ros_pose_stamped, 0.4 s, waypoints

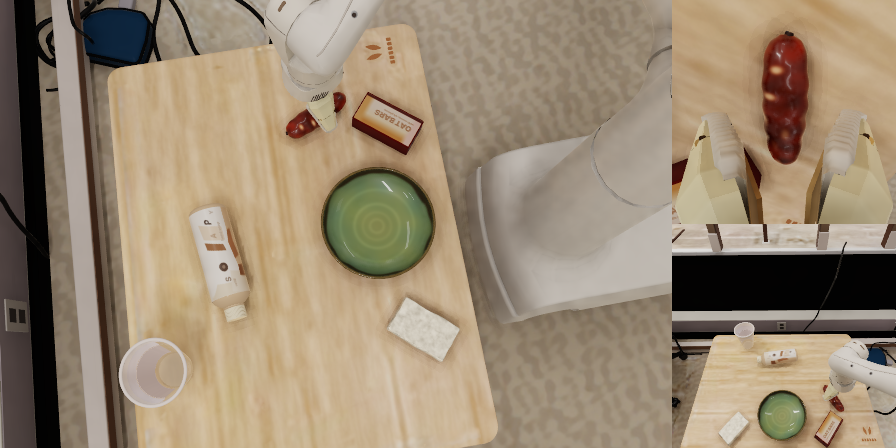R 463 -236 63, 0 0 -100, 44 -90 0, 80. Camera 503 197 1048, -4 -21 -98, -98 18 0
pose: {position: {x: 0.4631, y: -0.2358, z: 0.0629}, orientation: {x: -0.974, y: -0.228, z: 0.000, w: 0.002}}
gripper: {position: 0.0802}

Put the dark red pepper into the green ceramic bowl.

pose: {position: {x: 0.4625, y: -0.2354, z: 0.0196}, orientation: {x: -0.974, y: -0.228, z: 0.000, w: 0.002}}
